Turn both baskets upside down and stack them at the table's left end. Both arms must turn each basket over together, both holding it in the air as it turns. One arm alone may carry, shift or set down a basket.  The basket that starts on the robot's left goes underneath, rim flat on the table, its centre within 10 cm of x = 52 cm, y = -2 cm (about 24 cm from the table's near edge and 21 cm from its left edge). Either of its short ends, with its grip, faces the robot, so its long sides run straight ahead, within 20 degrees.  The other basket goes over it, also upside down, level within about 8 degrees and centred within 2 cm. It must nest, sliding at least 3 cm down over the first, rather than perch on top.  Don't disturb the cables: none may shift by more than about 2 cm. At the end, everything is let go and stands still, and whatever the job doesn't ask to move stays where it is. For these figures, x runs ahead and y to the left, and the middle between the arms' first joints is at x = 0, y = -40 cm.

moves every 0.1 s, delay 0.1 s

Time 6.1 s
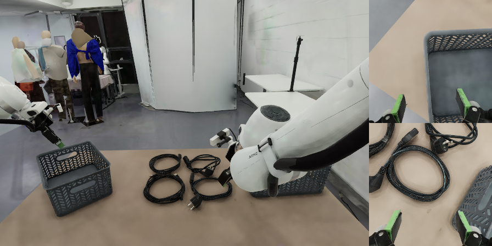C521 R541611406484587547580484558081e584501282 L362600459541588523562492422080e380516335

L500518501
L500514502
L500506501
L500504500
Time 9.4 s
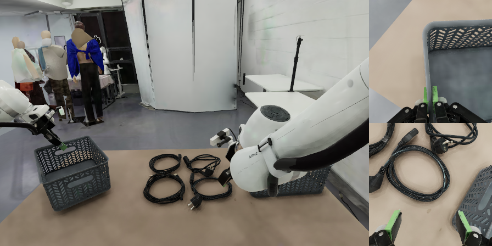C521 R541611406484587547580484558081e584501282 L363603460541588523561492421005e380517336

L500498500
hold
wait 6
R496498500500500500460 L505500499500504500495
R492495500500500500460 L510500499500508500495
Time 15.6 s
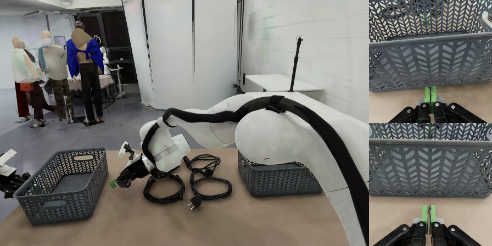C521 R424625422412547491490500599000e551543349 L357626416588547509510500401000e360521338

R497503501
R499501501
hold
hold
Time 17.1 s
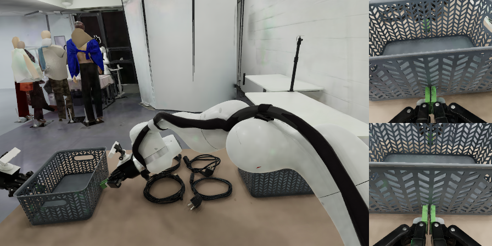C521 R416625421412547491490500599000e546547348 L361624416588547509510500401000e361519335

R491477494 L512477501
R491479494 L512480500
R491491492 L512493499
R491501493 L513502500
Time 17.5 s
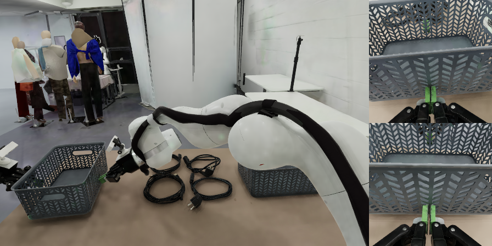C521 R415619421412547491490500600000e547544347 L361619416588547509511500401000e361517333

R491498494 L512500502
R491494495 L512496503
R491495494 L512497502
R491496494 L512497502
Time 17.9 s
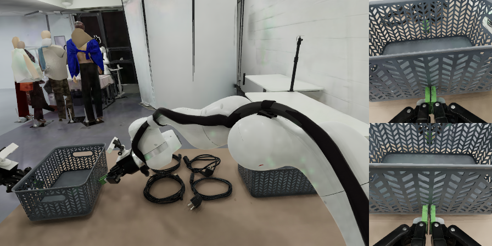C521 R415620421412547491490500600000e547545348 L361619415588547509510500401000e361518333

R491496494 L512497502
R491490494496499503500 L512492502496501496500
R492485495492500503500 L511487502492501495500
R492477496486500505500 L511480502487502492500
R491475495482500505500 L510478502484501491500
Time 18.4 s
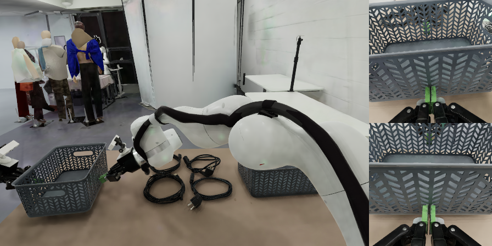C521 R416617421411545488491508599000e548545348 L362616416589545506511491401000e361518334

R491476496481500506500 L510478502483501489500
R491478497481501505500 L510479503483500490500
R491479496481501505500 L509479504483499490500
R491478496482502505500 L509479503483499491500
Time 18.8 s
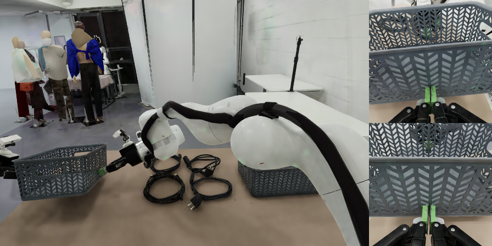C521 R416609421409535478491535593000e550547350 L362608416594534497510465407000e358522338

R491479496482503505500 L509480502483499491500
R492480496481503504500 L510481503483498491500
R492480496481503504500 L510481503483498491500
R492480497482503504500 L510481503483498491500
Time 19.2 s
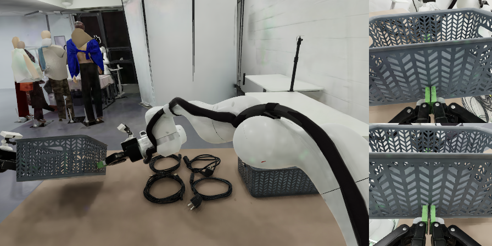C521 R416601421406523475493559580000e551548352 L362601416597523494509441420000e356525340

R491482496482504503500 L509482503483497492500
R492483495482504503500 L509483503483497492500
R492484494482504503500 L510483502484496492500
R493484494482505502500 L511483502484496493500
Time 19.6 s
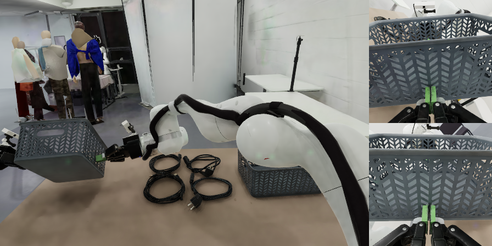C521 R415594422404512476494579562000e553548353 L362595416599512495507421439000e355526341

R493485494482505501500 L511485501483496493500
R492485493482505501500 L510484501483496494500
R492487493482505501500 L510486502483495494500
R493488494482505501500 L511487501483495495500
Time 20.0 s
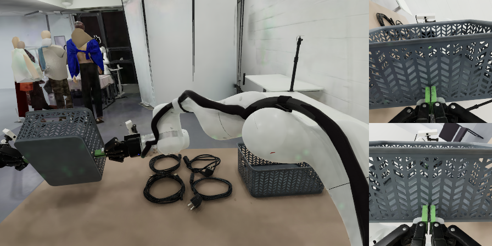C521 R415589422402504481497592538000e556545352 L362589416600504501505407462000e355524339

R493489493482505500500 L512488501483495495500
R493489493483505499500 L512489502483496495500
R493490493483506499500 L511490502483495496500
R493491493482506499500 L511491502483495497500
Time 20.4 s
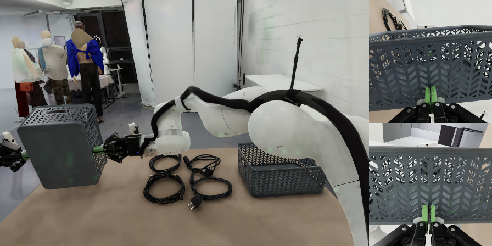C521 R415585422401501489499599512000e558541351 L363585416600500510501401489000e356520335

R493493492482505499500 L512492501483495497500
R493493494483505498500 L513493500483496497500
R493494494483505497500 L512495501483496498500
R493494492482505497500 L512495501483496498500
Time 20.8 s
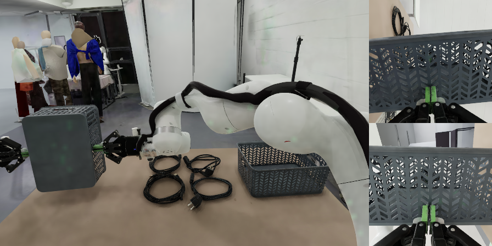C521 R415583422400502498502599485000e559537348 L363583416598502519499401516000e359516329

R493496492482505497500 L512496500483496498500
R493498492483504497500 L512499500483496499500
R493498492483504496500 L511499501483496500500
R492498493483504496500 L512499500482496500500
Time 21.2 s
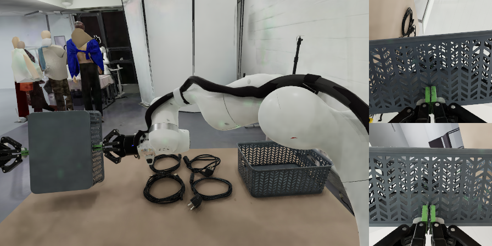C521 R416583422400507506505591459000e559533346 L363582416596507526496409542000e361512324

R492500492483504495500 L511502500482496500500
R492502492483503495500 L511503500483497500500
R493503492483503495500 L512504500483498501500
R493503492483503495500 L512505501482498501500
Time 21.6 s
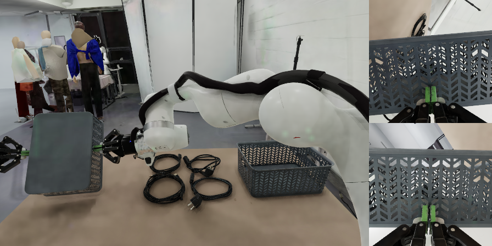C521 R416584422402517510507577436000e557531343 L363584416594517530493424564000e364509318

R492505492483502494500 L512506500482498501500
R492507493482501494500 L511507500482498501500
R491507494482501494500 L511509501482499502500
R492508494483502494500 L512509501482499502500
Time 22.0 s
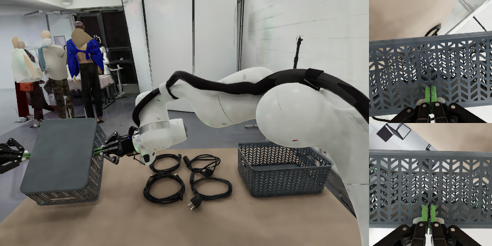C521 R416588422405529510508556418000e555530341 L363588416591529530491444582000e365508315

R492509494483501493500 L512511501482499502500
R492510494483501493500 L512512501482499502500
R491512495482500493500 L511513502482500502500
R491514495482500493500 L511514503482501502500
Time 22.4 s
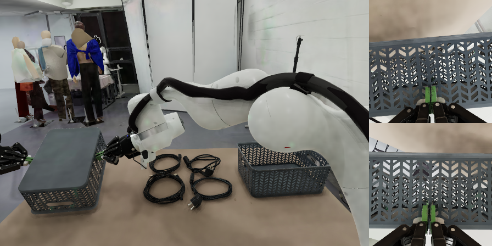C521 R417594422409541505509532406000e552531340 L363594416588541524489468594000e366508316

R491517495483499493500 L511518503482501502500
R491518496483500493500 L512519503481501502500
R490515496486500495500 L511516502485501501500
R490512497490499496500 L511513503490502500500
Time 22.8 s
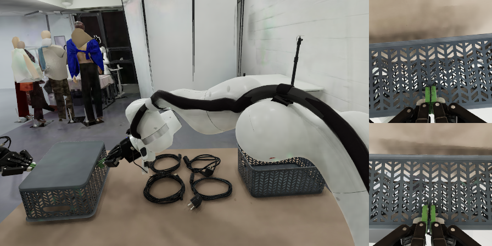C521 R417603422414551495510506401000e548535342 L363602416585551513489494599000e367510322

R490508495495499499500 L512509501495501499500
R490508495 L512509501
R490506494 L512506501
R490504494 L512506501500502497500
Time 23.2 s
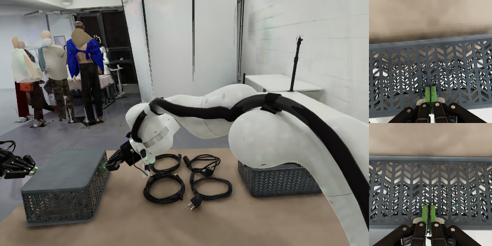C521 R417608422416553491511500401000e546539343 L363608416584554509489500599000e367512326

R499503497 L504502501500501498500
R507503500500500500500 L496500501500500499500
R519494502 L483489500
R529482504 L471482497
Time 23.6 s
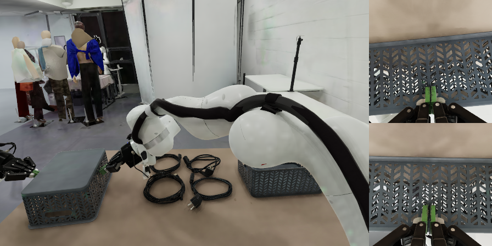C521 R418609422416553491511500401000e547538343 L362609416584553509489500599000e366513327

R529463501499500500540 L471464495
R524453499499500500540 L478453497
R516447499500500500540 L485444499
R514447500500499499537 L487444498
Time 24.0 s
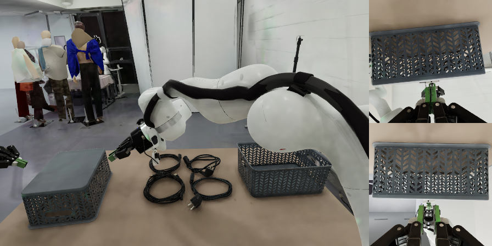C521 R429592424415552492510500400017e554529339 L351593415584553510489500599000e364512324

R508472500499499499528 L493469498
R502495500499500499519 L498493499
R499509500500500500510 L502507500
R499502501 L501502502
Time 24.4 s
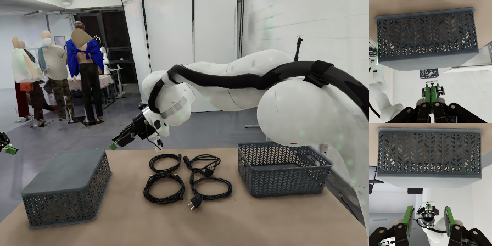C521 R432582423416553491511500401049e557524336 L349582415584553509489501599000e363511322

R500497500 L500498501
hold
hold
hold
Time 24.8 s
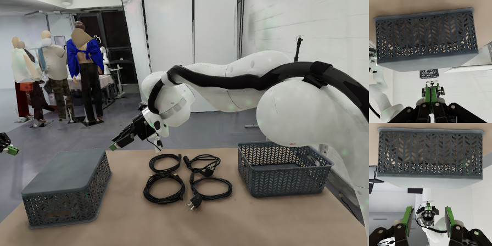C521 R431582424416553491511500401049e557524336 L349582415584553509489500599000e363511322

hold
R504501502501500499500e502498499
R516504507507499496500e506494496
R533507513514497492500e512488492
R550509516520496488500e517481486
R564511519525494485500e521478481
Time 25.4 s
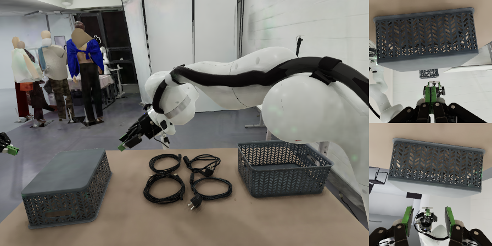C521 R441584428421561497515514402049e560522334 L349582415584553509489500599000e363511322

R576513520529492481500e523476476
R587512520530489478500e524475472
R594509517531487475500e524476467
R599506513530485472500e522477463
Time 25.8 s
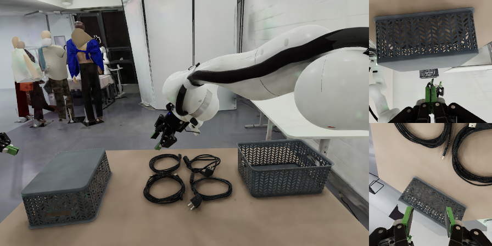C521 R475588437441579517538547420049e569512324 L349582415584553509489500599000e363511322

R600504507529483470500e519479459
R598502501526481468500e516483457
R595501496523480468500e513486457
R586500490519480468500e509489457
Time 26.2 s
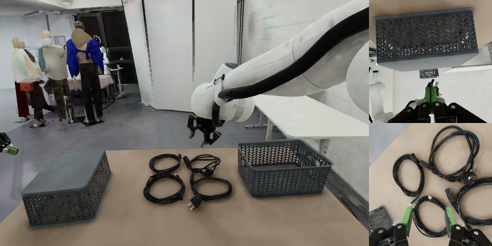C521 R517589440472587540579545458049e576504307 L349582415584553509489500599000e363511322

R577500486516481470500e505492459
R567501483512482472500e501495462
R554503482509484476500e499498467
R542502484506487480500e498499474
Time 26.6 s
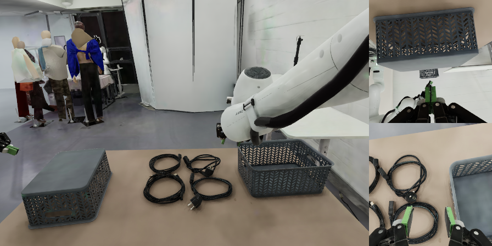C521 R548589434496584554599510491049e578501292 L349582415584553509489500599000e363511322

R529502488504491486500e498500481
R516501493502495492500e499500489
R505500497501498497500e500500496
hold
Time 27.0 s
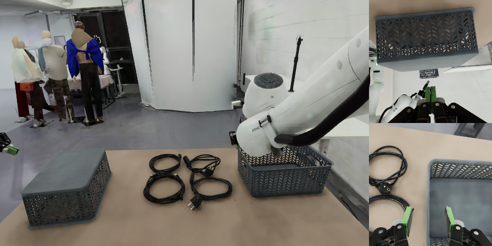C521 R559590429505582557600492503049e578501284 L349582415584553509489500599000e363511322

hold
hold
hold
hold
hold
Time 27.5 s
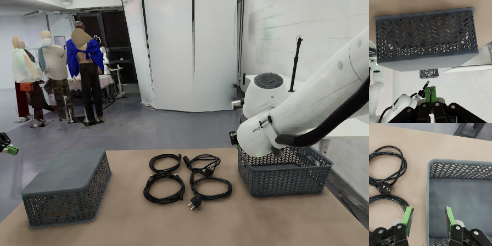C521 R559590429505582558600492503049e578501285 L349582415584553509489500599000e363511323

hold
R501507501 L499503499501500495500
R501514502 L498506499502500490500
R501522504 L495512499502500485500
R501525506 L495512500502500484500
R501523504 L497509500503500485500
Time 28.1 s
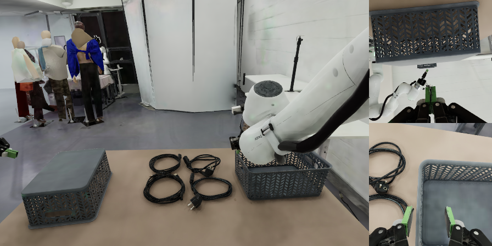C521 R559597429505582557600492503049e578501288 L348585414592538510489501599000e360515328

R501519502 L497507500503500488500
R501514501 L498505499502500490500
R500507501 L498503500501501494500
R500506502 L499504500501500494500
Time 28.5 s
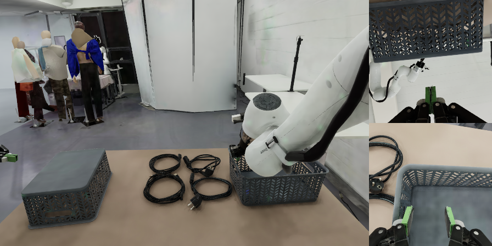C521 R560604430505582558600492503049e578501293 L347588414597522511489500599000e355521334

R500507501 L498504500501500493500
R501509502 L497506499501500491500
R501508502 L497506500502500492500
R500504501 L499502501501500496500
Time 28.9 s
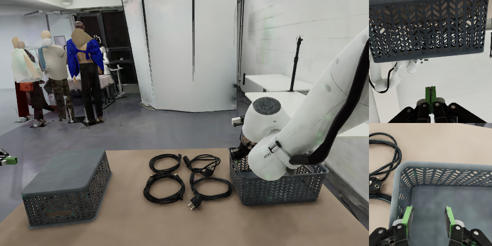C521 R560607430505582558600492503049e579502295 L346590414599511511489500599000e351525338

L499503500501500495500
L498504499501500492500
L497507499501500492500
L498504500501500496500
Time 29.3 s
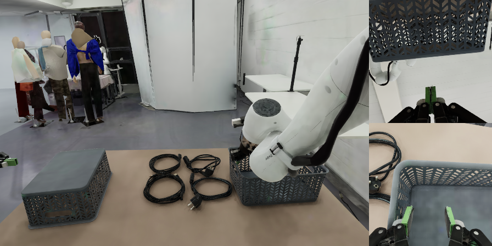C521 R560608430505582558600492503049e579502296 L346592414599502512488500599000e349528340

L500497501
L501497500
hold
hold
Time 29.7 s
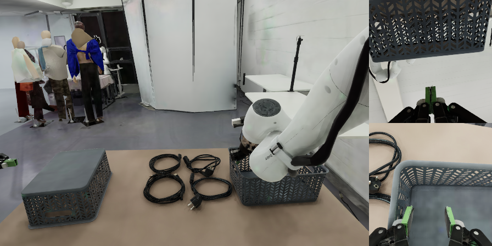C521 R560607430505581558600492503049e579502296 L346592414599500511489500599000e348529341

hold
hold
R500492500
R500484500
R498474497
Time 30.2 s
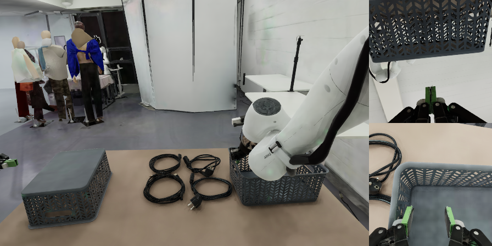C521 R560606431504581558600492503049e578502295 L346592414599499512488500599000e348529341

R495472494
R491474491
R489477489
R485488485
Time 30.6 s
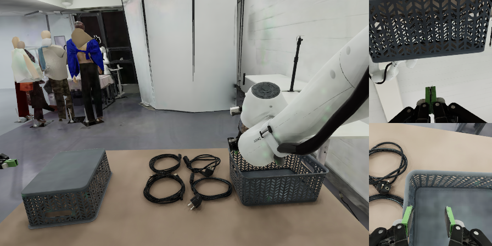C521 R557595428505581558600492503049e577501286 L346592414599500512488500599000e348529341

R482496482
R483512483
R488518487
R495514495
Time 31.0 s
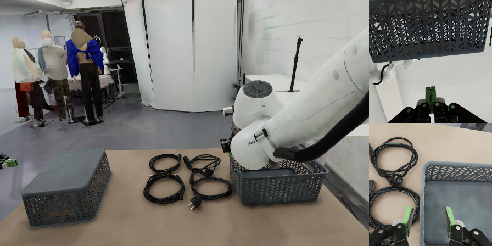C521 R550595422505582557600492503049e575502281 L346592414599500512488500599000e348529341

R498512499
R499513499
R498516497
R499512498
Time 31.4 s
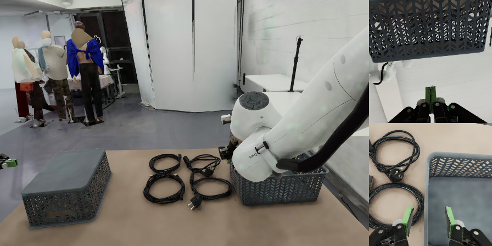C521 R548601420505582557600492503049e574502283 L346592414599500512488500599000e348529341

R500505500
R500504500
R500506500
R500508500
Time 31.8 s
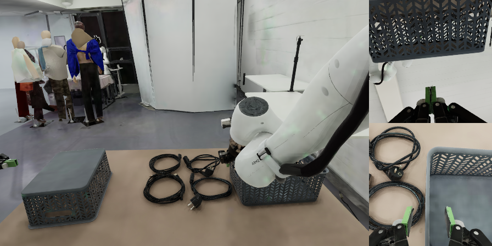C521 R548604420505582557600492503049e574502285 L346592414599500512488500599000e348529341

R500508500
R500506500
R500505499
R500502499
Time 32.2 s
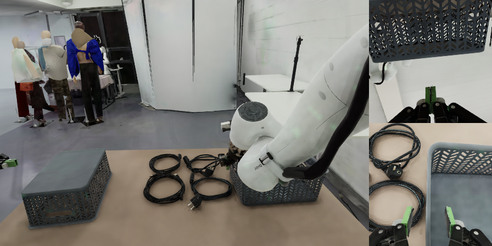C521 R548607420505582557600492503049e574502287 L346592414599500512488500599000e348529341

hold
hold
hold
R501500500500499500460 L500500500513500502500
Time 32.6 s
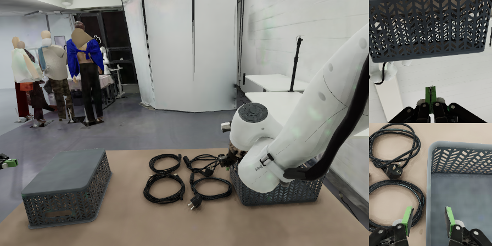C521 R548608420505582558600492503049e574502287 L346592414599500512488500599000e348529341

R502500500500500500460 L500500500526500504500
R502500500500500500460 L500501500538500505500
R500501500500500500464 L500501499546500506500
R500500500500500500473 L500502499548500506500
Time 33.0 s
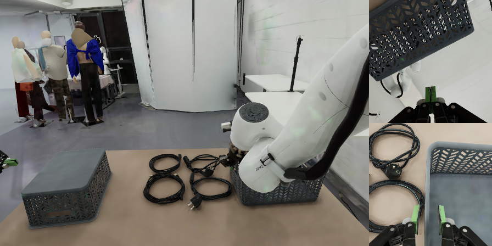C521 R549607420505582558600492503022e574502287 L346591414599500512490454588000e347529340

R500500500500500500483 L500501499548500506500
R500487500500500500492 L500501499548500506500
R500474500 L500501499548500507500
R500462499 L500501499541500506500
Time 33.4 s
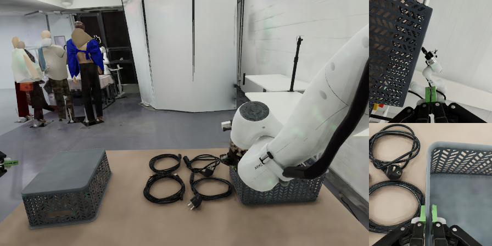C521 R548605421504582558600492503005e574502286 L346592414599500512496405532000e346528339

R500462498 L501501499534501505500
R501466500 L501501500532501504500e494500495
R497467500499496500496 L500501500531500504500e493500494
R492466498500493500496 L498500499531500503500
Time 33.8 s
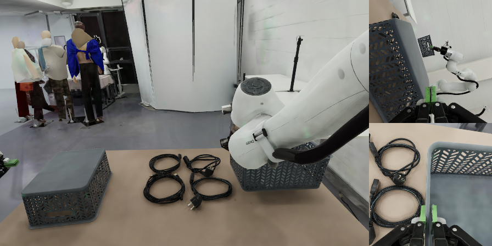C521 R548590420504581558600492504005e576502277 L346592414599500511503403478000e345528337

R490467496500493500496 L499501498530500503500
R495479496500496500496 L501501500518500502500
R494484498499495500496 L501501500514500502500
R493485499500493500496 L500500500516500502500
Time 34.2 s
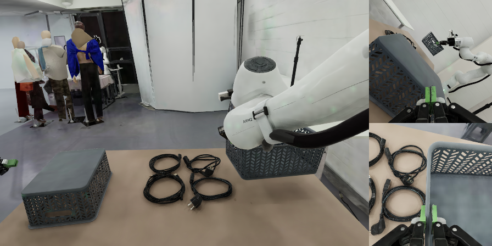C521 R545579419500581558599492512005e578502272 L346592414599500511506418444000e344528336

R492482498500494500496 L500501500514500502500
R495485497499495500496 L500501500512500501500
R495489498499496500496 L500500500509500501500
R496490500500497500496 L500500500507500501500
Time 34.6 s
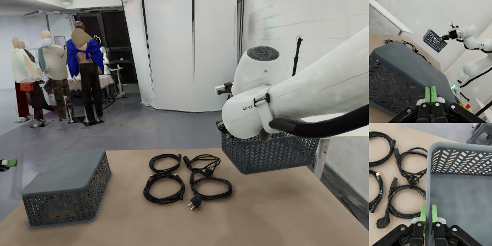C521 R542573419495582557598492520005e580502271 L346592414599500512508431428000e343528335

R497492499500497500496 L499500500507500501500
R497492498500497500496 L500500500506500501500
R498491499500497500496 L500501500506500500500
R497492499 L500501500506500500500
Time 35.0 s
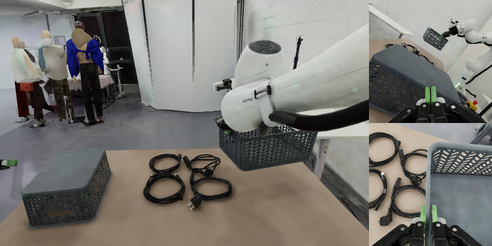C521 R540570418493582557597492524005e581502270 L346592414599500512509439422000e343527335

R498495499500498501496 L499501500504500500500
R499497499 L499500500523500503500
R500498500 L500500501543500506500
L500501500539500505500
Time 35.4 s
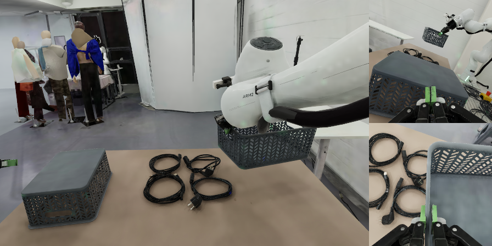C521 R540568418491582557596492526005e582502270 L346592414599500512511464407000e343528335

L500501499531500504500
L500501499516500502500
hold
hold
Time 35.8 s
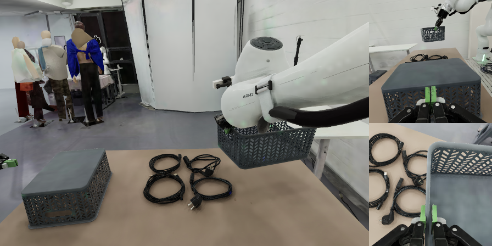C521 R539568418491582557596492526005e582502270 L346592413599500512512500401000e342528334

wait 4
R497499500500499500496e500500501
R486495503500496500496e500499508
R470491508499492500496e500497517
R454488512498488500496e498496529
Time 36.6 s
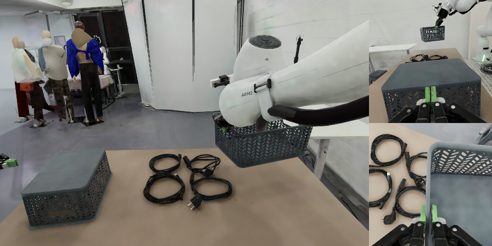C521 R535567419489581557595492530005e582502272 L346592414599500512512500401000e342528334

R442486514497485500496e496496536
R432484512497482501496e493498540
R422484510497480501496e488500543
R414485506498478501496e482503546
